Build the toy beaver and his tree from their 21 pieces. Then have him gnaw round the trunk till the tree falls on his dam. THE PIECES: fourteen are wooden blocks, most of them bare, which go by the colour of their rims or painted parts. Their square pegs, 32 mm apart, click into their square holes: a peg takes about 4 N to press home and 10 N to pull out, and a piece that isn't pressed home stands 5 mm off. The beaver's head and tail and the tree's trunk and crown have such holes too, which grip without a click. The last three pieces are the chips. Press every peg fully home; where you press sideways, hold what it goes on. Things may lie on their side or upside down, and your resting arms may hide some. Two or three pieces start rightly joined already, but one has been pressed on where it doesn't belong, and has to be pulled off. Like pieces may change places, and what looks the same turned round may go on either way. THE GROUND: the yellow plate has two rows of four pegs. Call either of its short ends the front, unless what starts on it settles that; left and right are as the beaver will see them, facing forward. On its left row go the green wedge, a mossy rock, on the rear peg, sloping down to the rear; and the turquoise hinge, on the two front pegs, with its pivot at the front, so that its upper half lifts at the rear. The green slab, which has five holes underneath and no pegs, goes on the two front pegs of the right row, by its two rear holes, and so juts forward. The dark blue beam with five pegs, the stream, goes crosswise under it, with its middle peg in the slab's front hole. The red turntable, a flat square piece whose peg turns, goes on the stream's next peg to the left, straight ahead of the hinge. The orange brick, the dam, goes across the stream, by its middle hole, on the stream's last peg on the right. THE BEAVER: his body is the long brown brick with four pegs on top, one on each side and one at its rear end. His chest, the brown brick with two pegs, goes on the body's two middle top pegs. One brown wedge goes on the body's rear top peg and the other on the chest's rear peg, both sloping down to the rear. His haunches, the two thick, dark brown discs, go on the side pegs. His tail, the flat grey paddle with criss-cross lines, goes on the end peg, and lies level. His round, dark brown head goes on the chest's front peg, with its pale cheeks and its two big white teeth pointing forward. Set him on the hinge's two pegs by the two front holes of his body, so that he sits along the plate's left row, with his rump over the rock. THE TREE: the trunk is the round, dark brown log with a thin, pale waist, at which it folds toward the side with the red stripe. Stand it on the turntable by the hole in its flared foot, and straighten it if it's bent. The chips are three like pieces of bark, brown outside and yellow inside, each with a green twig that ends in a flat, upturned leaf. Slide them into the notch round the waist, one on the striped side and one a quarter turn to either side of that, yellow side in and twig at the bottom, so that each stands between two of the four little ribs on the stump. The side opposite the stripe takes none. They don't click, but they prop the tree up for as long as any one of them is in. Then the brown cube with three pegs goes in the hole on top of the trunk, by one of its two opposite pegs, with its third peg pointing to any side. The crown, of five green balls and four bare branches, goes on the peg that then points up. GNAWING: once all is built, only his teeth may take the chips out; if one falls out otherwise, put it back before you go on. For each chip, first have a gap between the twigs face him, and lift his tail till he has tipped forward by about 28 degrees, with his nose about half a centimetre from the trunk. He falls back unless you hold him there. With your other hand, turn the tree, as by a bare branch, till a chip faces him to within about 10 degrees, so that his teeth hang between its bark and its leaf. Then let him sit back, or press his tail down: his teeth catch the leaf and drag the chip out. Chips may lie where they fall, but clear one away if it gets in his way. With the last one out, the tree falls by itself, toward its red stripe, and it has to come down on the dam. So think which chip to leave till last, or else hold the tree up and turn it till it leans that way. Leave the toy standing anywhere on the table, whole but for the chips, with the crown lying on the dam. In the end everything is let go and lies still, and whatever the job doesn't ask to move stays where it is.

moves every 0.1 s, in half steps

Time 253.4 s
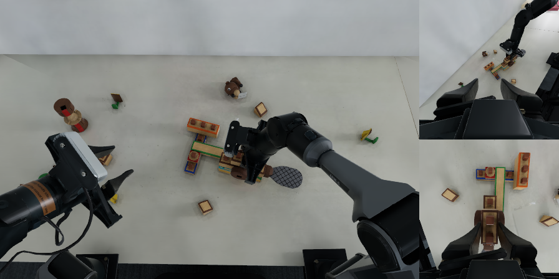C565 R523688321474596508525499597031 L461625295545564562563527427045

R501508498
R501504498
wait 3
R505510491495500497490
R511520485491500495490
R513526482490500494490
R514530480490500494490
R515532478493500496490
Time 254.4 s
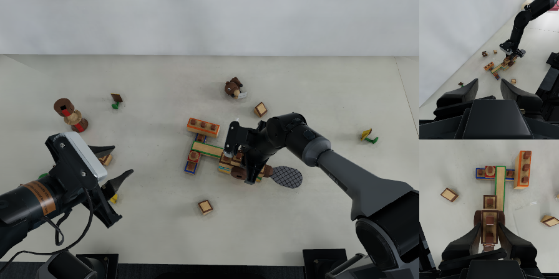C565 R523689321474596507526500597031 L461625295545564562563527427045

R516534477495500497490
R516532477489498498490
R516528479485498498490
R515526481481498493490
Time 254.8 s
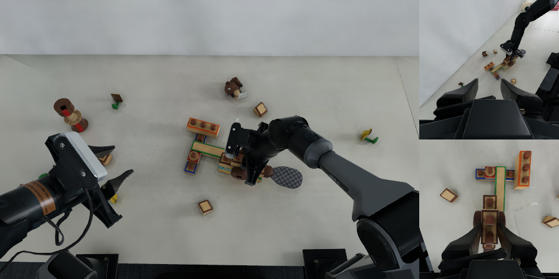C565 R523690321472596507526500597031 L461625295545564562563527427045

R512526479479498488490
R511526476484498484490
R511526476490498481490
R514528476496498484490
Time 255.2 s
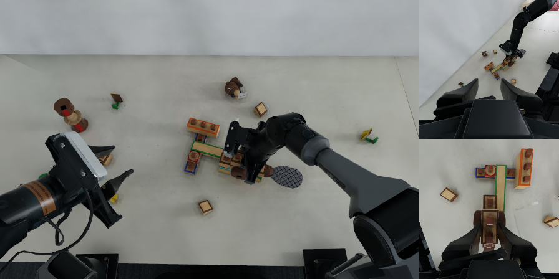C565 R523690321474596506526501597031 L461625295545564562563527427045

R514528476499500490490
R514526480494500494490
R513522485490500497490
R516524484489500496490
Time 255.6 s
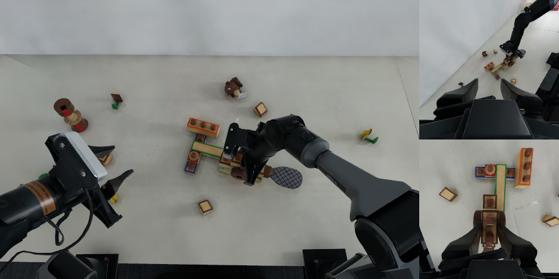C565 R523690320475596508526499597031 L461625295545564562563527427045

R514524483489498496490
R506512494494500499490
R500498504499500502490
R500496504
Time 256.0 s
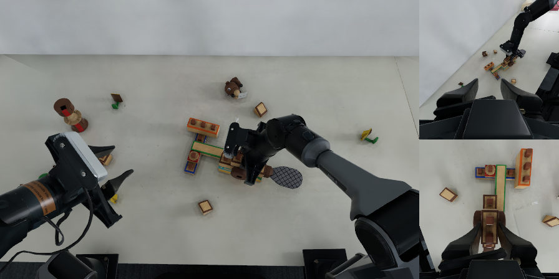C565 R523690320474596507526500597031 L461625295545564562563527427045

R500494504
R500494504
R500494504
R500494504
R500494504
R500494504
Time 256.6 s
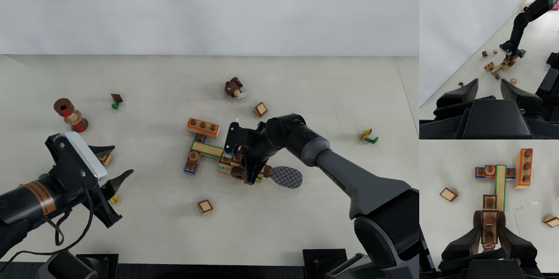C565 R523690321474596506526500597031 L461625295545564562563527427045

R500494504
R501496503
R499496502
R499496502
R499496502
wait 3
R499498502502500501525
